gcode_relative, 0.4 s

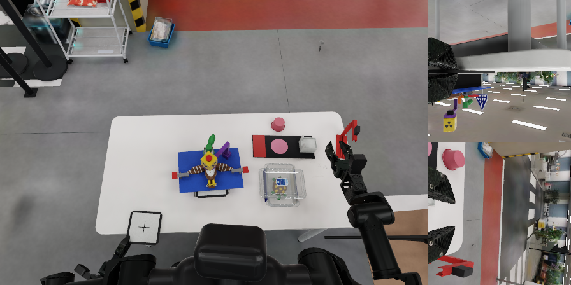R 531 -490 206, 95 -4 -30, -3 -100 5, 35. L 203 392 2, 89 -46 1, -1 0 100, 5. Camera 1 41 1280, 45 -2 -89, -3 -100 1

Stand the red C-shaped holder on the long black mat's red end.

T1 G91 G1 X8.8 Y-45.8 Z-7.4 A0.8 B-1.0 C-5.1 S36.0
T2 G91 G1 X0.6 Y0.5 Z0.9 A0.0 B-0.3 C0.1 S0.0
